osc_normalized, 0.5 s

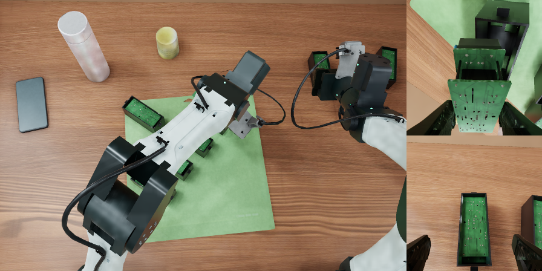R 491 -274 93, 81 3 -59, 3 -100 -1, 75. L 410 17 103, 47 13 -88, -72 62 -29, 34. Camera 45 49 863, 35 -1 -94, -2 -100 1

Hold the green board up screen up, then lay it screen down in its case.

[0.000, 0.000, 0.000, 0.000, 0.000, 0.000, -0.61, -0.022, 0.007, -0.055, 0.046, 0.041, 0.019, 0.51]
